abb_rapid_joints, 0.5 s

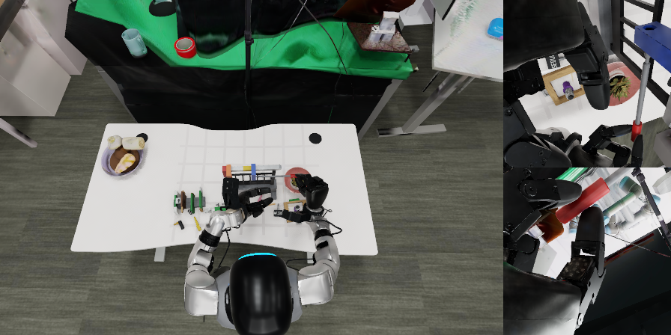R joints -18 -29 18 43 -39 -30 -76, 366 -181 181, 88 44 -16, 24 -14 96, 13, tips -8 78 125, 2 100 124, -44 50 62. L joints -27 11 -23 -8 -91 51 62, 297 -64 213, 15 -97 18, -79 -1 61, 49, tips -16 -57 127, -17 -117 126, -52 -47 58. Camera 1 3 1077, 42 -2 -91, -8 -100 -2
T_ROB_R: MoveAbsJ [-18.2,-28.9,17.9,43.0,-38.8,-30.1,-76.4], vmax, fine, tool0;
T_ROB_R: g_MoveTo 12.7;
T_ROB_R: Set_thumb [-7.9,77.7,125.3];
T_ROB_R: Set_index [1.8,99.6,123.8];
T_ROB_R: Set_middle [-43.8,50.5,62.0];
T_ROB_L: MoveAbsJ [-27.1,11.5,-22.7,-8.5,-91.1,50.7,62.1], vmax, fine, tool0;
T_ROB_L: g_MoveTo 49.2;
T_ROB_L: Set_thumb [-16.4,-56.9,127.3];
T_ROB_L: Set_index [-17.4,-117.3,126.3];
T_ROB_L: Set_middle [-51.6,-47.5,58.4];

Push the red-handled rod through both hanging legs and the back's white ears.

T_ROB_R: MoveAbsJ [-17.2,-26.9,17.3,39.8,-40.2,-27.4,-75.1], vmax, fine, tool0;
T_ROB_R: g_MoveTo 0.0;
T_ROB_R: Set_thumb [-7.9,77.6,125.3];
T_ROB_R: Set_index [1.7,100.0,123.9];
T_ROB_L: g_MoveTo 53.1;
T_ROB_L: Set_thumb [-16.3,-57.7,127.2];
T_ROB_L: Set_index [-17.2,-116.6,126.2];
